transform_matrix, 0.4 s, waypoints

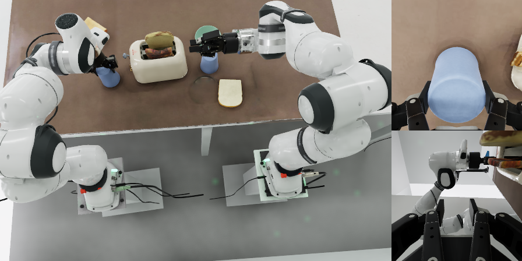R 388 -44 261, -7 99 10, -1 10 -100, 40. L 408 330 79, 1 -3 -100, 11 -99 3, 68. Camera -178 -26 1145, 27 -1 -96, -7 -100 -1
right matrix: 0.997 -0.013 -0.072 0.388 0.073 0.098 0.993 -0.044 -0.006 -0.995 0.098 0.261; gripper: 0.040
left matrix: 0.994 0.109 0.013 0.408 0.110 -0.994 -0.026 0.330 0.010 0.028 -1.000 0.079; gripper: 0.068

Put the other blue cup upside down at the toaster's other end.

right matrix: 0.997 -0.016 -0.073 0.389 0.074 0.099 0.992 -0.043 -0.009 -0.995 0.100 0.260
left matrix: 0.997 0.076 -0.003 0.412 0.076 -0.997 -0.004 0.332 -0.003 0.004 -1.000 0.064; gripper: 0.088
